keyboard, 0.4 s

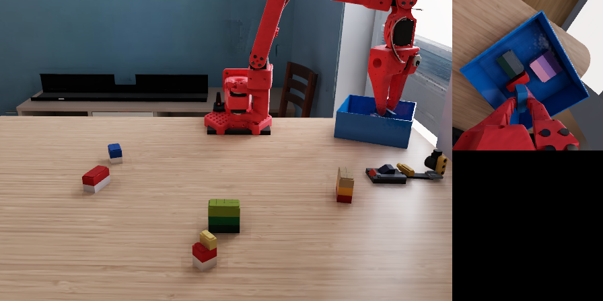R 248 193 623, 2 100 0, 85 -2 52, 12. Camera 245, 0 40 92, 100 0 0

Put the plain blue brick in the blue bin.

> f2 x5
